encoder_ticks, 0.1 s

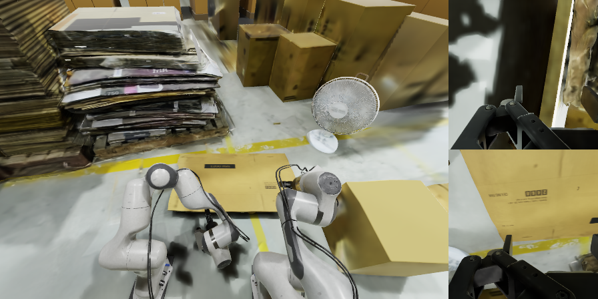R joints -5 -63 -6 -160 -3 126 -9, 348 -364 398, 48 -2 -88, 1 100 -1, 87. L joints 5 53 -70 -152 102 67 -79, 305 67 73, 84 38 -39, 35 17 92, 69. Camera -121 -48 1152, 67 4 -75, 9 -100 3
1987,1332,1978,231,2012,3481,1946,87,2101,2648,1251,316,3213,2813,1147,69

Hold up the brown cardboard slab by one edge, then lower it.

1987,1332,1978,231,2012,3481,1946,87,2172,2632,1271,308,3282,2858,1193,65
